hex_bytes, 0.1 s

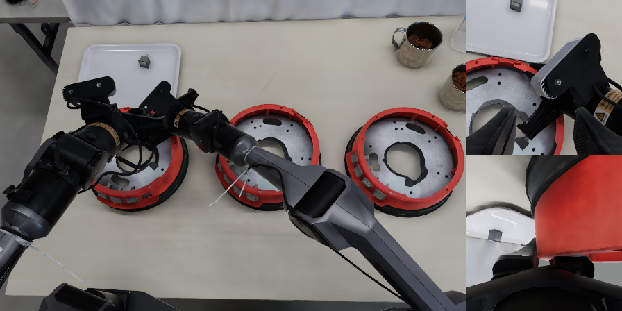R -230 786 435, -65 58 49, -60 0 -80, 13. L -224 621 334, 3 75 66, 99 -11 8, 43. Camera 853, -6 92 39, 100 7 0

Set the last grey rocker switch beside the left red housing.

800800800800800800FFF8A281485780C7E4824910
